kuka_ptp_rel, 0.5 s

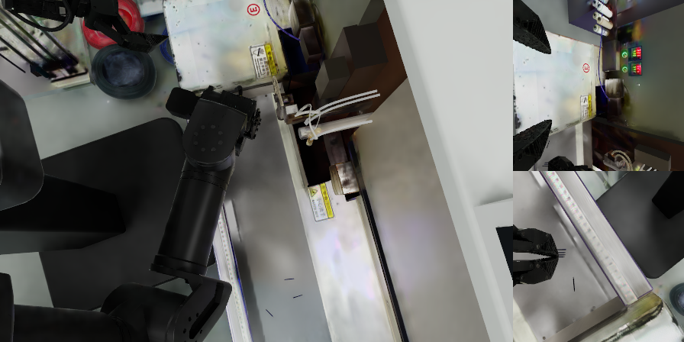R joints -22 -19 62 -90 64 7 82, 310 -33 17, 0 -1 -100, 64 77 0, 0. L joints 60 9 5 -145 5 25 -5, 268 219 179, 81 -14 -57, -17 -99 1, 95. Camera 280 -243 887, 6 15 -99, 94 -34 0

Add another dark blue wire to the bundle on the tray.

R: PTP_REL {A1 0.02, A2 -0.02, A3 -0.05, A4 -0.02, A5 0.00, A6 0.08, A7 0.03}
R: GRIP(15.1)
